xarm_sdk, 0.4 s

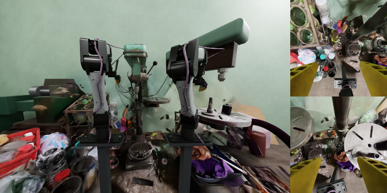R 206 -350 630, 58 -15 -80, -28 -96 -2, 85. L 276 272 680, 46 2 -89, 3 -100 -1, 94. Camera -416 2 655, 99 0 -12, 0 -100 0
right.set_servo_cartesian([206.3, -350.1, 629.8, -178.5, -36.8, -17.0])
right.set_gripper_position(762)
left.set_servo_cartesian([276.2, 271.7, 679.6, -179.4, -27.4, 1.3])
left.set_gripper_position(850)

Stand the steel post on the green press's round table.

right.set_servo_cartesian([181.8, -387.6, 609.8, -179.0, -46.1, -20.6])
right.set_gripper_position(629)
